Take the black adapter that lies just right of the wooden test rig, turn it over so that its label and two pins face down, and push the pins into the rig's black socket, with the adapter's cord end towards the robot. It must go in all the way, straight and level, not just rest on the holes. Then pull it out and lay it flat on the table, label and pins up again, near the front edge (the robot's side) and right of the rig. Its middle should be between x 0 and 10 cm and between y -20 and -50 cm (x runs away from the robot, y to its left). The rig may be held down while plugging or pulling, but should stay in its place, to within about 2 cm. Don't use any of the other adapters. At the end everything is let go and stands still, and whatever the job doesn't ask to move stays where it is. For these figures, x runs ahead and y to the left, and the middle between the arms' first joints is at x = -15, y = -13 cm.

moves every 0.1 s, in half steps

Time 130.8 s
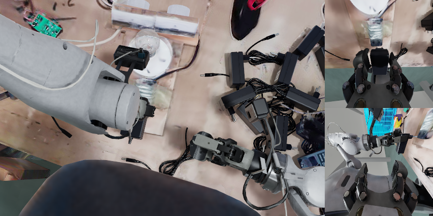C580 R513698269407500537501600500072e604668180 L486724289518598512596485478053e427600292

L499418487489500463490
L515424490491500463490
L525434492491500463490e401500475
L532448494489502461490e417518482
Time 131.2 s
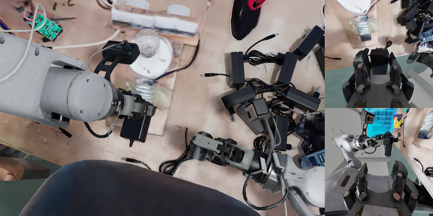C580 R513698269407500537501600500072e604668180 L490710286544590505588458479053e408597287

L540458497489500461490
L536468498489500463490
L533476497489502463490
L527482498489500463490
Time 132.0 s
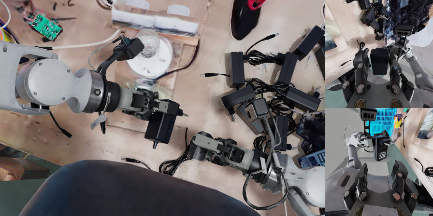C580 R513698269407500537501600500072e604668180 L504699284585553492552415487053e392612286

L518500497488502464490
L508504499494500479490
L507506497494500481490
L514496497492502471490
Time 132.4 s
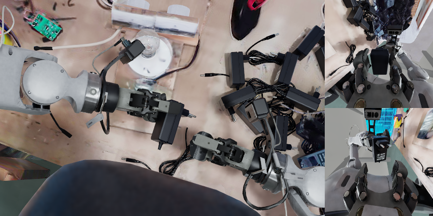C580 R513698269407500537501600500072e604668180 L507698284593534489533406491053e393620287

L507506497492500480490e502544504
L509508494491502478490e503550503
L513498495491502467490
L511506495490502465490
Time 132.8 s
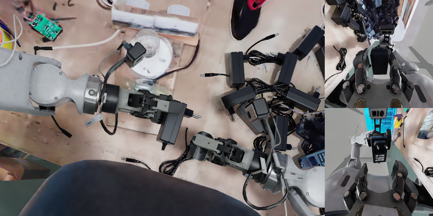C580 R513698269407500537501600500072e604668180 L509698283598513486513401497053e394630288

L510506494488502466490
L506508498492500481490e501554493
L502508499e489530489
hold
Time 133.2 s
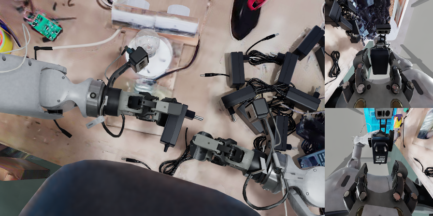C580 R513698269407500537501600500072e604668180 L510699282599501485501400501053e396638288

hold
hold
hold
L517500493
L530500490
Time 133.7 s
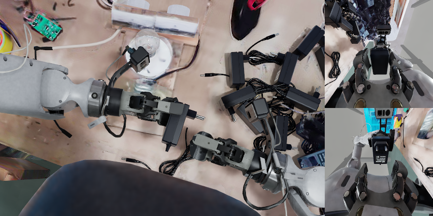C580 R513698269407500537501600500072e604668180 L511699282599502486502400501053e396639288

L531498487
L525498488e497528493
L522500491e491532489
L517496495
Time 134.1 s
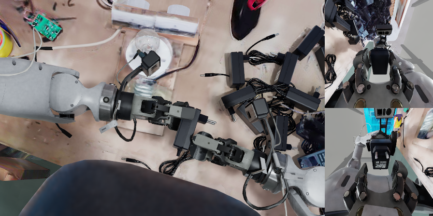C580 R513698269407500537501600500072e604668180 L516699280599501485502400501053e397643288

L515498494
L515500494
L511500495
L509500496e497518493
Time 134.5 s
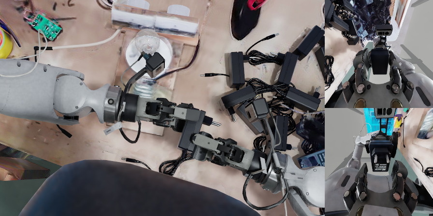C580 R513698269407500537501600500072e604668180 L519699279599501485502400501053e398644288

L512500497e494520491
L510498498
R500500500498500501460 L506498498
R500500500498500501460
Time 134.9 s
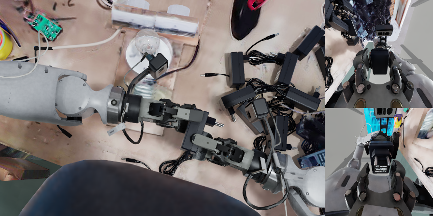C580 R513698269407501537500600499057e604668180 L520699279599501486501400501053e398646287

R499500498500500500460
R497498499501500502460
R497498499501500502460
R498498501501500502460
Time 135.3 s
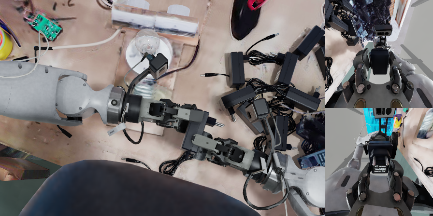C580 R514699269407501537500600499052e604668180 L520699279599501485501400501053e398646287

hold
hold
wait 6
L499500498499502498520
L499500498500502500520
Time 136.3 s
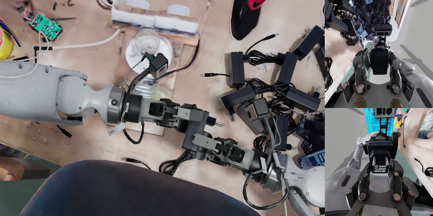C580 R513698269407500537500600500052e604668180 L520699279599501485501400501061e398646287

L500500500500500500518
L499500503
hold
hold
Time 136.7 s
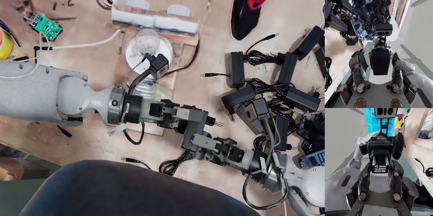C580 R513698269407499537499600500052e604668180 L520699279599501485501400501072e398646287

hold
R530502488
R558502478
R549506487
R542520481500496485490
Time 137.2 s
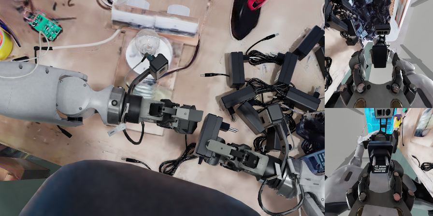C580 R521699266407501536501600500052e606663177 L520699279599501485501400501072e398646287

R545528467501492476490
R543522474502494480490
R533528469504492477490 Le493510492
R529542460503490471490 Le490512491
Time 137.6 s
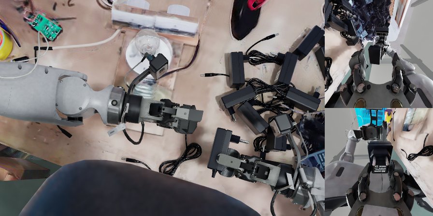C580 R528705259406516530517598502052e609657175 L520699279599501485501400501072e397647286

R523534467502492478490
R521536466500492478490
R519548458502488473490
R516538465502492478490
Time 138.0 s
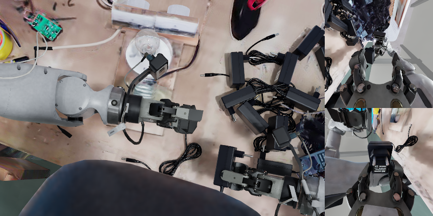C580 R532714252408532524534594505052e610652172 L520699279599500486501400501072e397648286

R515538468501492476490
R516550461502488469490
R516554461501486465490
R514552466501488465490 Le493510494
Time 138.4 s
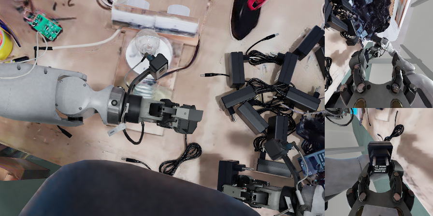C580 R535724244416552517554584510052e611649171 L520699279599501485501400501072e397648285

R510546477504488466490 Le493510492
R508544482504486466490
R504540490504486466490
R500536494504486466490
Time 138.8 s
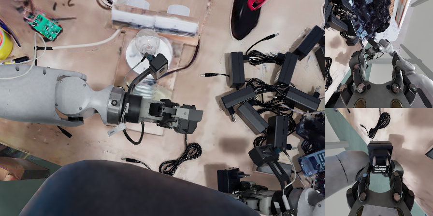C580 R538734240431572511572567517052e611650172 L520699279599501485501400501072e396649285

R497532497504486466490
R496528500504484466490
R494524502504484468490
R493522505504486468490e485546517
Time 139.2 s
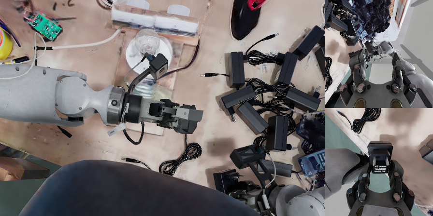C580 R539741240451587506585546526052e609655175 L520699279599501485501400501072e396649285

R493520505504486466490e482550520
R488518503502486469490
R488514503502484469490
R491514504504484468490
